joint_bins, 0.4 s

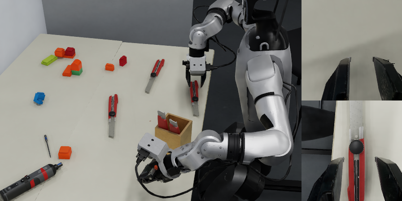R joints -66 -70 63 -48 25 69 56, 182 -116 75, -5 17 -98, 98 17 -2, 33. L joints 14 66 23 -9 -51 42 -27, 259 322 75, 71 -18 -68, -24 -97 1, 23. Camera 87 1010 819, 17 -79 -59, -98 -21 0

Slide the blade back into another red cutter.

128 127 128 128 128 127 128 98 128 128 128 128 128 128 128 75
